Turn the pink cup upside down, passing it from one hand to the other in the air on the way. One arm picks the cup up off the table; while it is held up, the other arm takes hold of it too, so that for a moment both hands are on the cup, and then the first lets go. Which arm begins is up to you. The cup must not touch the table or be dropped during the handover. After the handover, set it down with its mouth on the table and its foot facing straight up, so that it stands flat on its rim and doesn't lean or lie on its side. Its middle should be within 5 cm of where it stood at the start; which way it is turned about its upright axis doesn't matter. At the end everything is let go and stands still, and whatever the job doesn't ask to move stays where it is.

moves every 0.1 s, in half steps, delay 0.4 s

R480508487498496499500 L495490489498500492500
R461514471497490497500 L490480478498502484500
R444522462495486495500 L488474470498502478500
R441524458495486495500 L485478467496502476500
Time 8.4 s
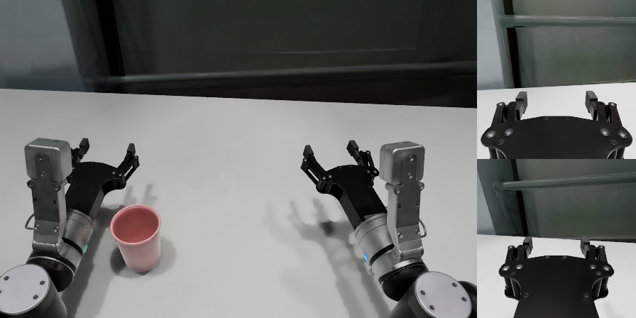C545 R540610367474498597404495474067e581605226 L455618371511499599401499511067e442607225

R448520462495488497500 L487480468497502480500
R448522460495488497500e516496491 L489482468496502478500
R443524460495486495500e519496493 L490484465495502474500
R446522461496486495500 L492486469496500478500
R448520460496488495500 L493488469496502478500
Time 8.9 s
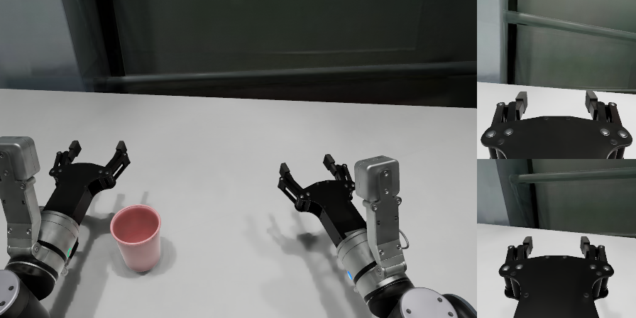C545 R528614359465502594406497465067e582604223 L452612365513500599402517513067e442607219

R443522458495486495500 L495490466496502476500
R448520462495488497500 L492492469496502478500
R448520462495488497500 L496492470496502478500
R443522458495486495500 L495492468496502476500
R446520461495486497500 L498494469496502478500e494490471
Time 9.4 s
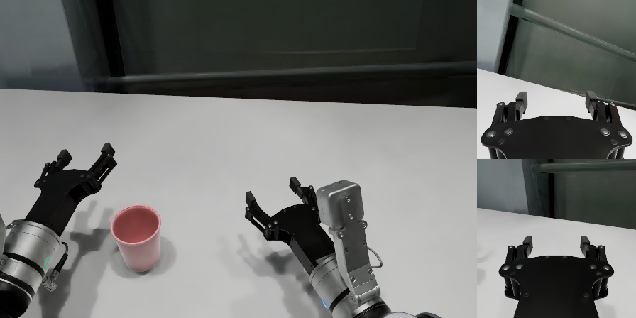C545 R514619350455507589411499455067e583604221 L451608357515500599409538514067e444606212

R446518463495486497500 L495496468496500478500e492490469
R441522460495486495500 L497496466496502476500
R446520463495488495500e504500507 L498498469496502478500
R447518465495486495500e506500513 L496498470496502478500
R450514470496484495500 L498496469496502478500
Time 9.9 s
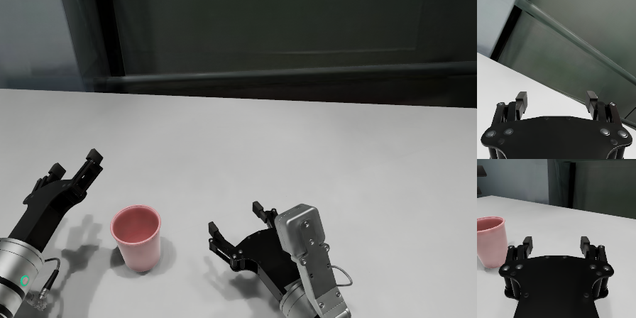C545 R502624341445512583416500445067e583604220 L450606350517500599419557514067e445604204

R455512473497486497500 L496496472497502482500e493488473
R468508482497492497500 L499498482499500488500e486490481
R472504487497492497500 L498500484497500490500
R473500491497490497500 L502500483497502488500
R476498494497490497500 L498500484497502490500
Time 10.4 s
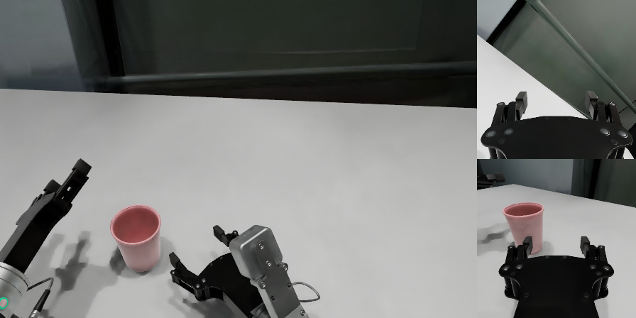C545 R489628332437518575424501435067e583604222 L450605342519499598433573514067e446602198

R478498496498492499500 L499498488498500492500
R480496495498492499500 L499498490498500492500
R482500495498492499500e507500519 L499498490500500492500e489494489
R484498496499494498500e507500519 L497500490500500494500e485492490
R487500497499494498500 L501502489498502494500
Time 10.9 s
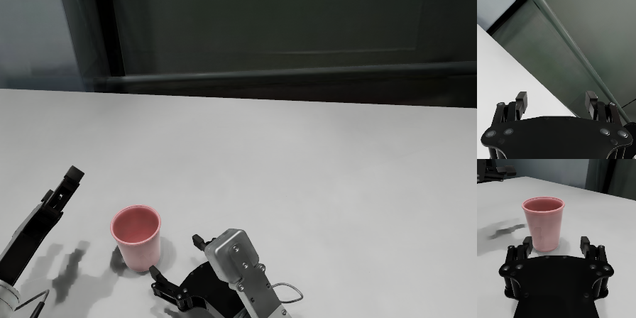C545 R483629330432522570429501430067e582604225 L449604339520500598439578513067e445601194

R489500497 L502500491
R496502499 L501498496
hold
hold
hold
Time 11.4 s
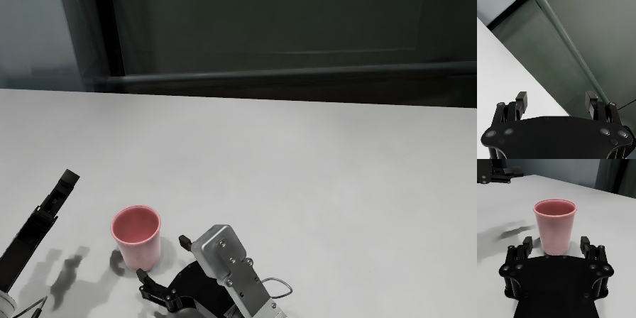C545 R480629329428524566432500426067e583604228 L449604337520499598444582512067e444599193

hold
R485502512
R473506524
R469506529
R472506526
R477504521
R487502512e499498527
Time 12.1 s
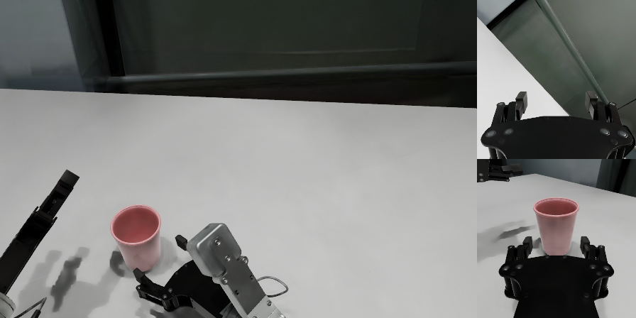C545 R477630331428524566433500426067e581605230 L449604337520499598444582512067e444599192

R489502511e506498528
R491504511
R491504511
R488502510
R489502511
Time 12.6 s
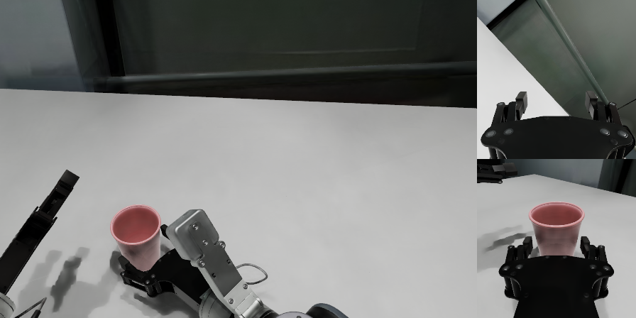C545 R472631335428524566433500426067e576605236 L449604337520499598444582512067e444599192

R489502511e501496525
R493500506e507496525
R499500502501498498460
R501500502499500498460
R501500502500500500460
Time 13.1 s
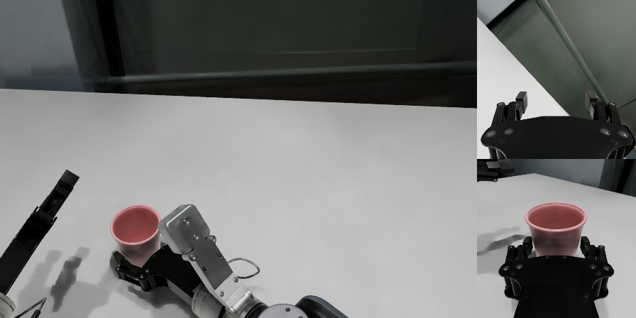C545 R469632338428524566432500426067e575605239 L449604337520499598444582512067e444599192

R500500500500500500460
R500500500500500500460
hold
hold
hold
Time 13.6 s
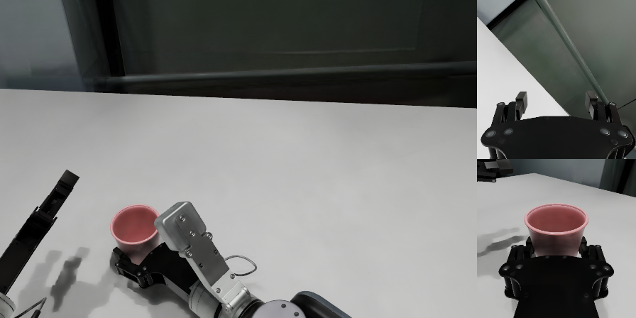C545 R469632338428524565433501426060e576604241 L449604337520499598444582512067e444599192

hold
R500480500496502507490 L504502499499500496500
R502460499490504515490 L508502500498500494500
R507450504484508525490 L514502498498500492500
R510452506481510530490 L520500497499500490500
R514462506479510531490e503502489 L524500497499500488500
R517468508479508531490e506500492 L524502497496498487500e500498494
R519476509481508528490 L526500497498498486500e496496493
R520478511479510531490 L530500496498500486500
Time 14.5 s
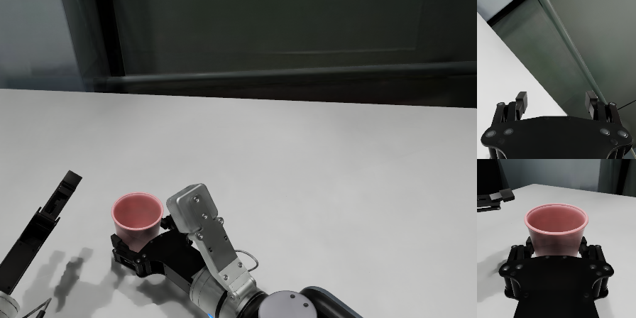C545 R470623339428520566431482430060e575605239 L451604336520499598448585512067e445599192

R517482510480512532490 L530502496496500485500
R519484509480512532490e501500487 L530502496498500484500
R519486507477510531490e506500492 L530502496498500484500e498498494
R519488509481508528490 L528502496498498484500e491496496
R520486511481510530490 L529502494496500487500
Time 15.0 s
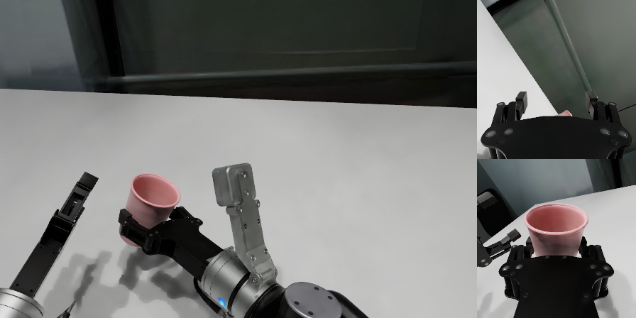C545 R473617341428512569435451441060e574605235 L458604335519499598459591508067e447599191

R520488511479510531490 L532502495496500485500
R519490509477510531490e502500491 L530500496498500484500
R521488509477510531490e507500496 L530500496498498484500e495498497
R519490507481510528490 L528502496498498484500e487498499
R519486509481510530490 L532502495498502486500
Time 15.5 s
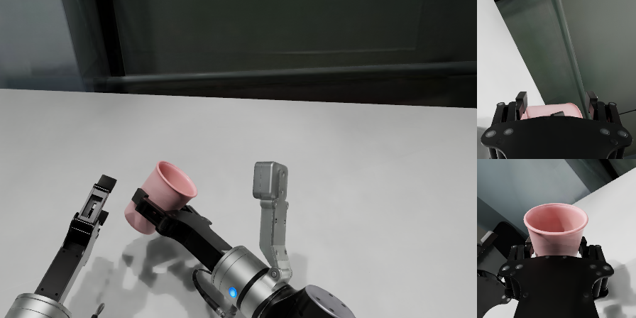C545 R477613343431506573449425458060e573606232 L465605334518500598472596506067e448598190

R519488509480510532490e500500492 L530502496498500484500
R522488511479510531490e506500498 L528504496496498485500
R517490508482508526490 L526506495496498487500e490500501
R515486508485508523490 L522504496497498488500e478500504
R514492506487508520490e509500502 L522504498497502490500
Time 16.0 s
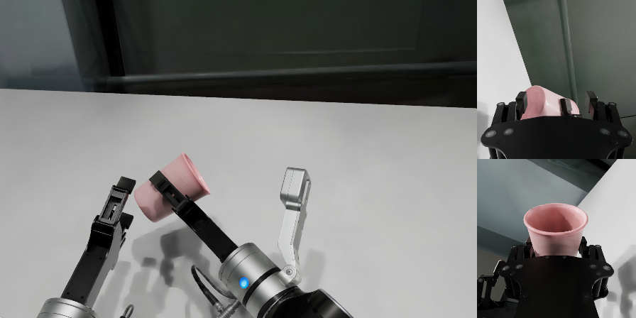C545 R482610345437501578472407479060e571606229 L472604334518499598485599504067e449598189

R509496504492504510490e522500513 L513502501
R507496502494502508490 L510502499501500496500
R510490506492504515490 L514502498500500494500e489502505
R512492507490506515490e507500504 L516502498498498492500e485502506
R512496505490506515490e515500508 L516502500498500494500
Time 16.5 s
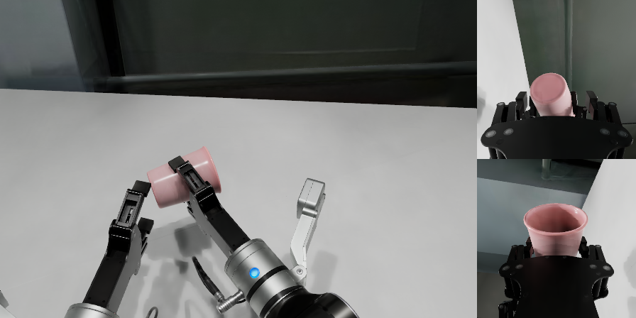C545 R485608347441501581488401492060e572606229 L476605333517500599495600501067e448598189

R505496503496502507490 L511500501
R502496501
hold
hold
hold
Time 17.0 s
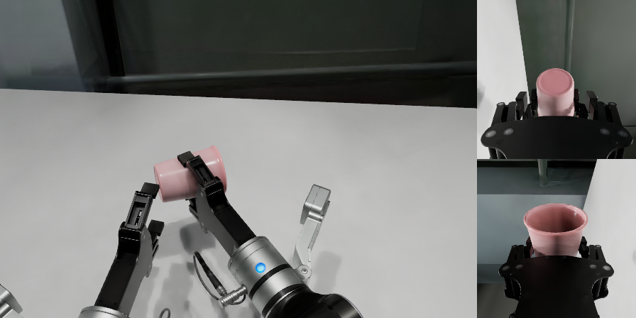C545 R487606348444500583500400500060e574606230 L479605332517499599500600501067e447599190

hold
L503500520
L506500536
L507498540
L504498522
L505500517e481508522
L505502517e478508525
L505500519
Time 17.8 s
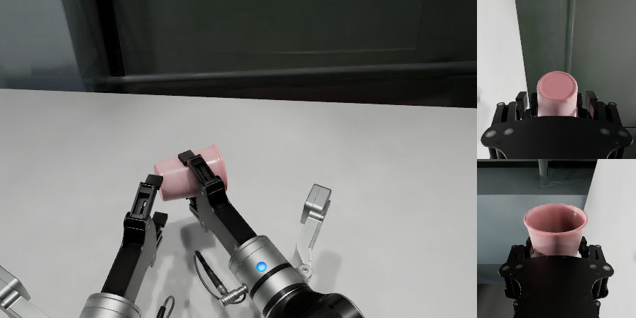C545 R487606348444500583500400500060e574606230 L480606338516499599500600501067e448601194

L503500518
L502500516
L502500516
L502500516
L501500512e486504516
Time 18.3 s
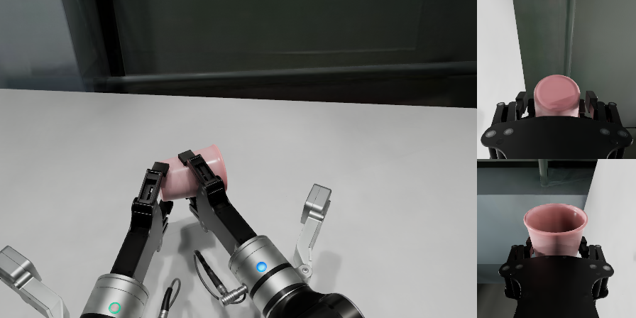C545 R487606348444500583500400500060e574606230 L481606342517499599500600501067e446603200

L502500506500500500460e484502511
L500500500500500500460
L500500500500500500460
L500500500500500500460
L500500500500500500460
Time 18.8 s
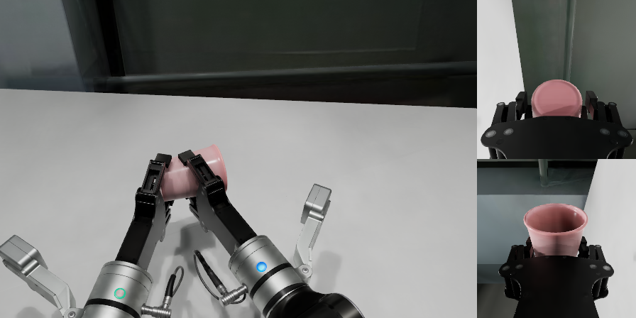C545 R487606348444500583500400500060e574606230 L481605345516499599500600501055e446604203

L500500500500500500460
hold
hold
hold
hold
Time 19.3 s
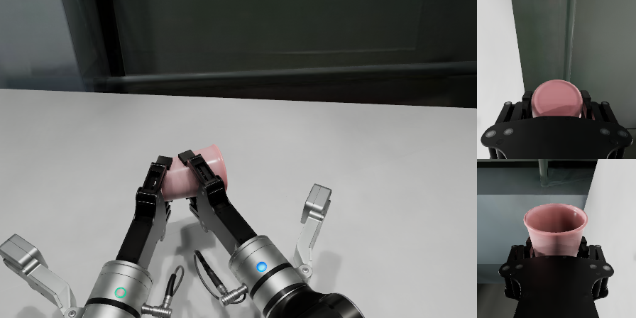C545 R487606348444500583500400500060e574606230 L481605345516499599500600501054e445604204

R500500500500500500514
R500500500500500500508
R500500500500500500506
hold
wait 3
R511500480
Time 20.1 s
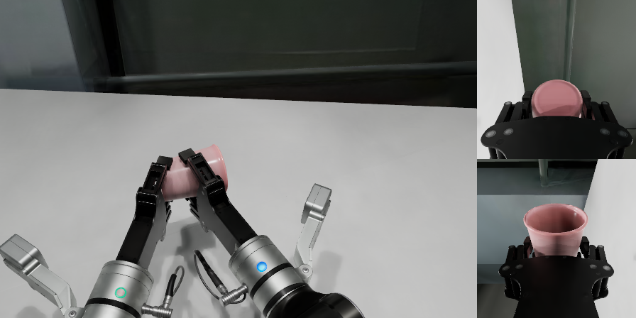C545 R487606348444500583500400500065e575605229 L481605345516499599500600501054e445604204

R525500462
R537504444
R541506439e555488450
R532506452e544488463
R526504458 L498504499498504509490
R528498459 L495506497499506519490
R528498465 L493502496502510529490
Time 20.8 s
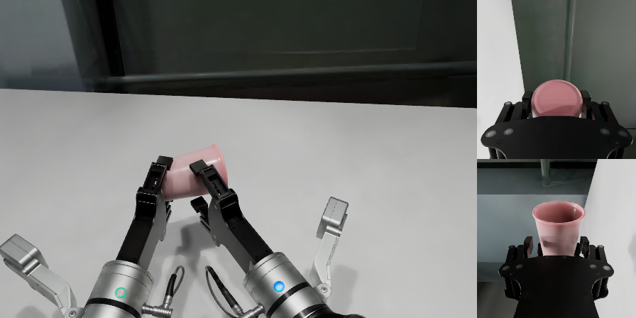C545 R494605339444499583500400499065e581604223 L481605345516499599500600501054e444604204

R524498475 L494502493503514534490
R521496480 L492502494502514537490
R521496480 L492504494502514537490
R513498486 L492502494501514535490
R505502495 L492504494501514535490
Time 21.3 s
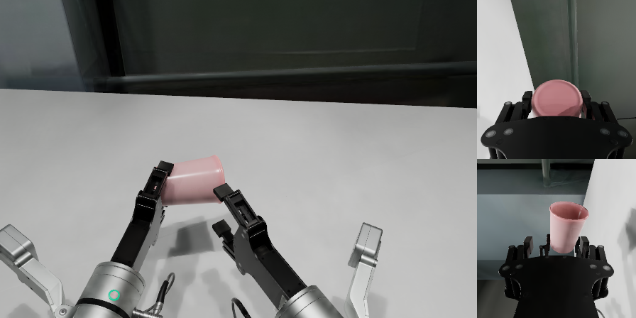C545 R500604331444499583500400499065e589602215 L480608344523503597481598501054e438603204

L493500496502514537490
L493502496502514537490
L495502495502514537490
L494504493502514537490
L494502493502516537490
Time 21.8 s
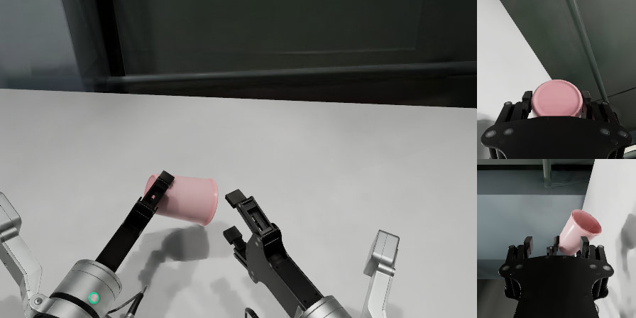C545 R503603328444500583500400499065e592600212 L478610342532513594450587505054e425599207

L495504495502516537490
L495502495502514537490
L496504493501514535490
L496504493501514535490
L494506493500514537490
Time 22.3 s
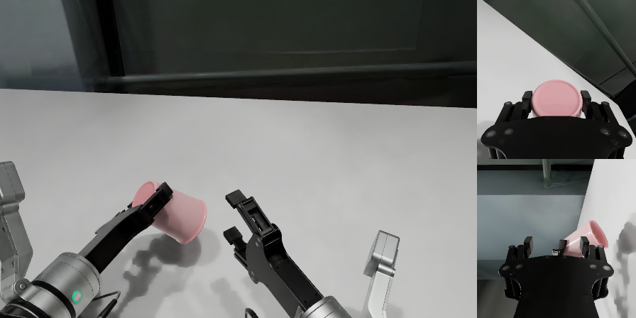C545 R503603328444500583500400499065e592600212 L475612341537523590425565514054e414594211

L496504495502514537490
L496504495502514537490
L496508493499516535490
L496508493501516535490
L495514495501514535490
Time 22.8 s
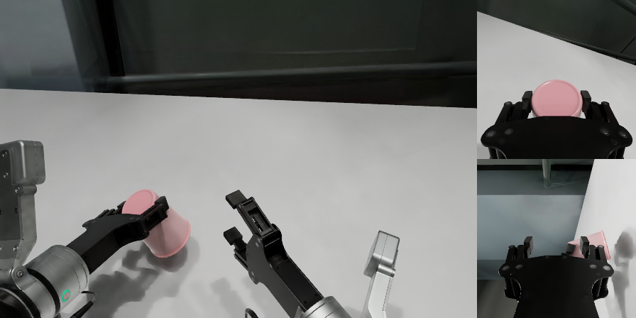C545 R503603328444500583500400500065e592600212 L473615339538536585410537524054e405588216

L496518495500512531490
L499512496501508520490
L501512498501504510490
L504514499500504506490
L502516499
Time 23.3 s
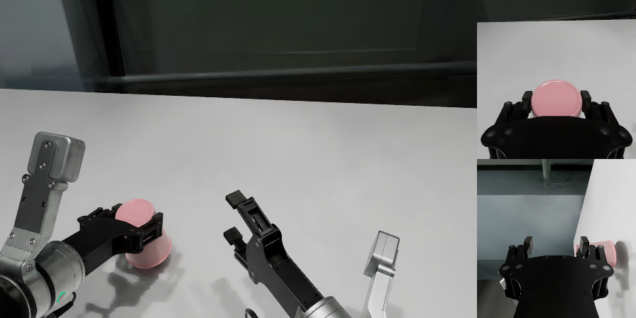C545 R503603328444500583500400500065e592600212 L471619338534547581407508535054e400584220

L502516499499502504490
L500516500
L502512499
L502506499
hold
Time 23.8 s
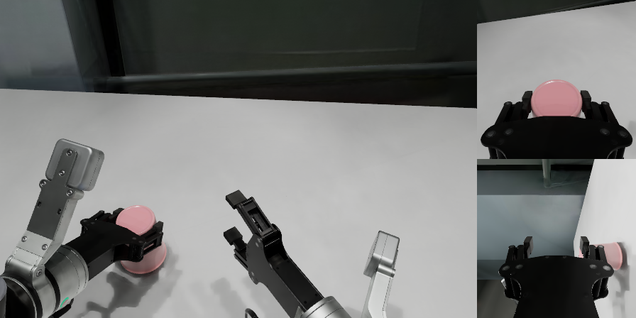C545 R503603328444500583500400500065e592600212 L471622338533549580407501538054e399584222

hold
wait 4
L500500500501500502514
L500500500501500502513
L499500498500500500512
hold
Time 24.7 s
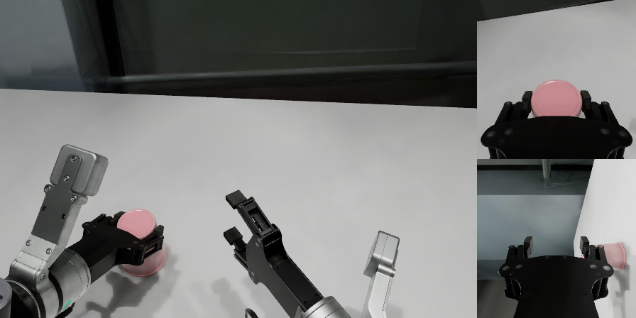C545 R503603328444500583500400500065e592600212 L471623338533549580407501538054e400584222

hold
hold
hold
L494484487
L491468474
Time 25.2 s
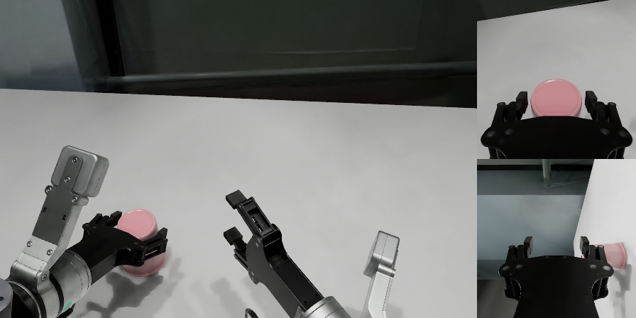C545 R503603328444500583500400500065e592600212 L471624338533550580407501538066e399582221

L486446462510500497500
L484434459519500493500
L487440460525502491500
L488446464526502491500
L494476477513500494500
L499500488
hold
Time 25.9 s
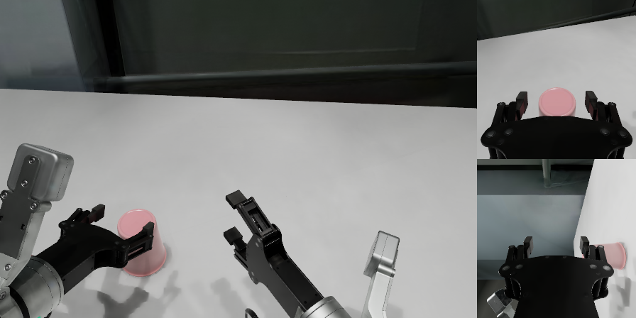C545 R503603328444500583500400500065e592600212 L468609330535537586407500538066e393574215

hold
hold
hold
hold
hold
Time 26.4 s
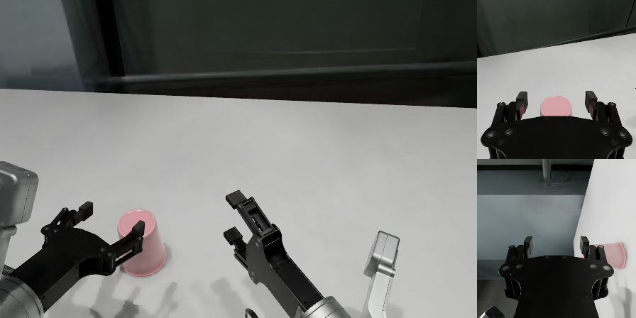C545 R503603328444500583500400500065e592600212 L467606327536531588407501538066e390568212

hold
hold
hold
hold
hold
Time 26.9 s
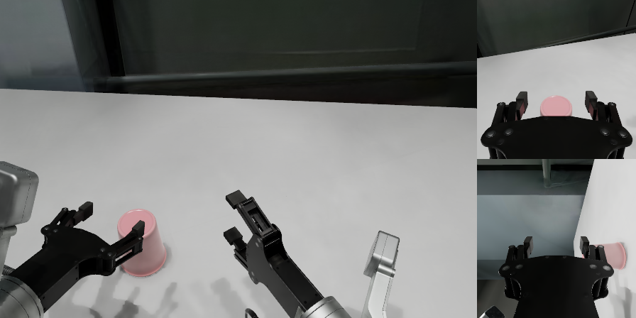C545 R503603328444500583500400500065e592600212 L467606327536531588407501538066e390568212

hold
hold
hold
hold
hold
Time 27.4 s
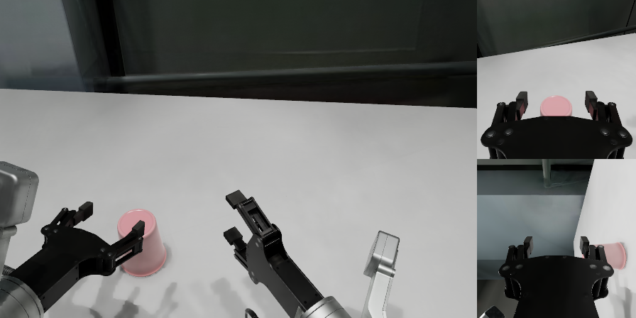C545 R503603328444500583500400500065e592600212 L467606327536531588407501538066e390568212

done
